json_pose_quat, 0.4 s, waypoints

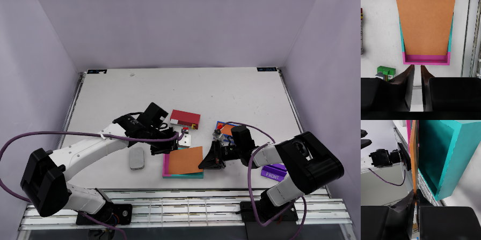R 164 -64 67, 5 92 -38, 1 -38 -92, 3. L 203 61 131, 7 -56 -82, -99 5 -12, 14. Camera -172 7 881, 56 1 -83, -2 -100 -2
{"right": {"position": [0.164, -0.064, 0.067], "rotation": [0.555, -0.831, 0.011, -0.021], "gripper": 0.003}, "left": {"position": [0.203, 0.061, 0.131], "rotation": [0.171, 0.645, -0.705, 0.242], "gripper": 0.014}}

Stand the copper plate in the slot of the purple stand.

{"right": {"position": [0.160, -0.079, 0.116], "rotation": [0.559, -0.825, 0.076, 0.035], "gripper": 0.000}, "left": {"position": [0.207, 0.051, 0.182], "rotation": [0.228, 0.479, -0.714, 0.457], "gripper": 0.024}}
